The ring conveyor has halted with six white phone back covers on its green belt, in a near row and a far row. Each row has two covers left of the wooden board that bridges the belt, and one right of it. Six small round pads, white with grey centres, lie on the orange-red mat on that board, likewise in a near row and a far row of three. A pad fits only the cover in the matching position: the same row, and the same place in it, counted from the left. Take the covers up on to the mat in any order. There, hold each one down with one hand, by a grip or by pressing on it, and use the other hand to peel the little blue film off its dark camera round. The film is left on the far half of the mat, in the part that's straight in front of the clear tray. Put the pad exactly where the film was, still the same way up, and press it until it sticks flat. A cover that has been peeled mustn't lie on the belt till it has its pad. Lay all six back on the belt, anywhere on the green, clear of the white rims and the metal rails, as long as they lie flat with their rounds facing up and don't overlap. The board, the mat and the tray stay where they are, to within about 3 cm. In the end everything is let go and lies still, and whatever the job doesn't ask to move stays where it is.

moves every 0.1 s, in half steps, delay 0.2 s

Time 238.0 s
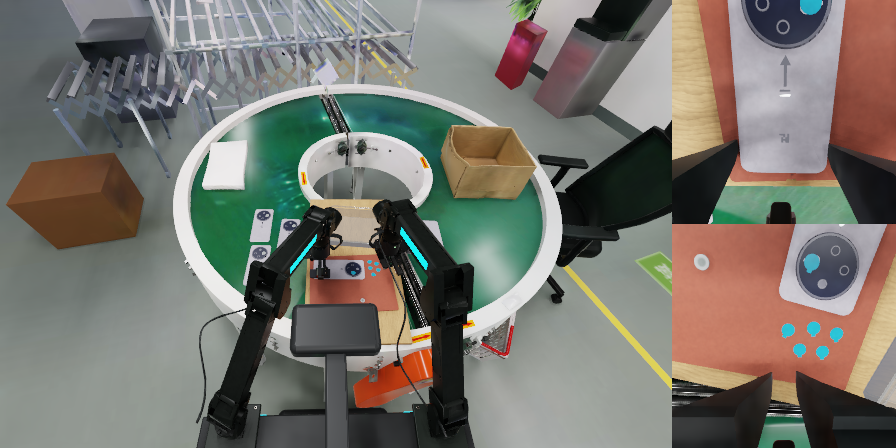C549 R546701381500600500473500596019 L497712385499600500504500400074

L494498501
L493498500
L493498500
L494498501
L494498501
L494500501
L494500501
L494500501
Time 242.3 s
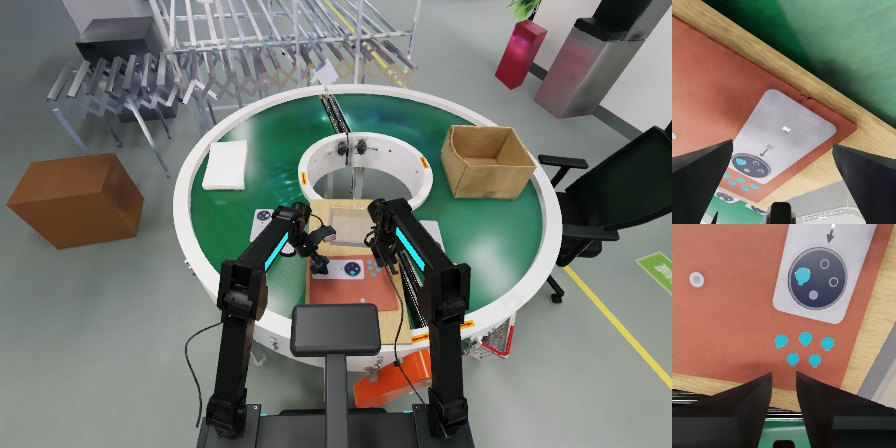C549 R543700382499600501475499597019 L497705384543590501449523583083

R455508497496518499500 L515490503527552493500
R469518495497516498500 L514498501515528493500
R475526494497514498500 L514504501507512493500
R478528499498512499500 L516504502505506494500
R482528502498510499500 L516502504503504492500
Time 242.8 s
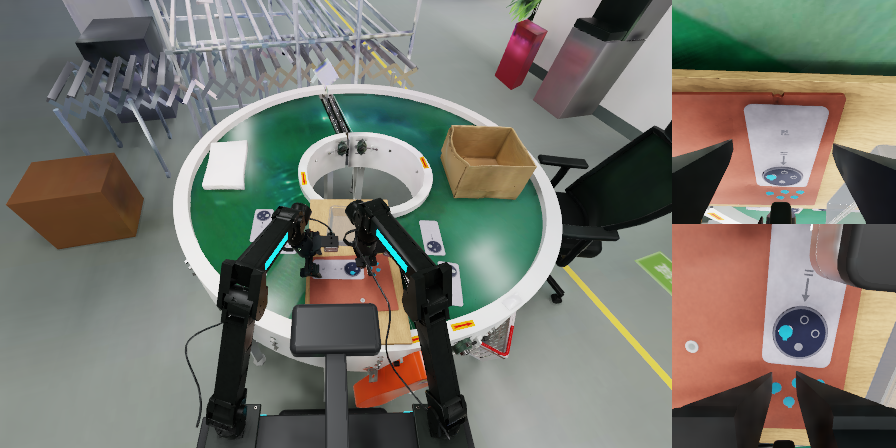C549 R528701382499600501489499599019 L496707384543590501494502600083

R486524499498508499500 L516500504504504491500
R488520499498508499500 L515500503503502492500
R488520499498506499500 L516500502501502491500
R488520499498506499500 L516498504501502491500
R488520499498506499500 L516500502501502491500
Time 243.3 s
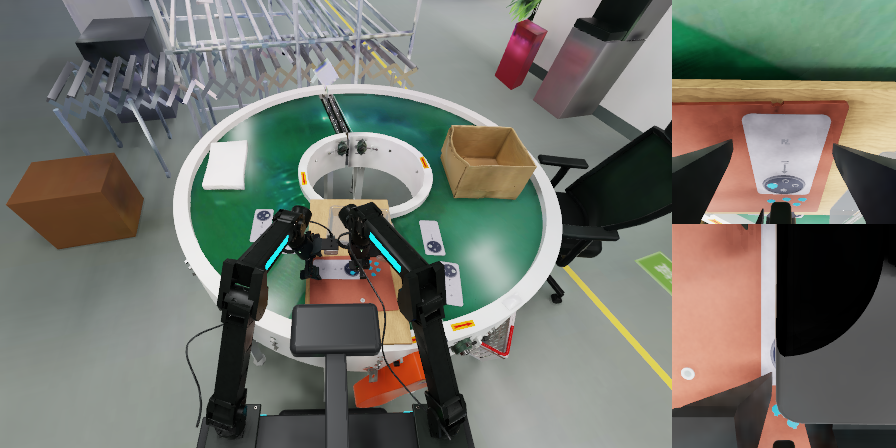C549 R524705382499600501495499600019 L496709384543590501496501600083

R491518499 L516500502501502491500
R496514499 L516496502501502491500
R498510499 L516492504501502491500
R500510497 L518494503501502491500
R500508500 L516494502501502491500
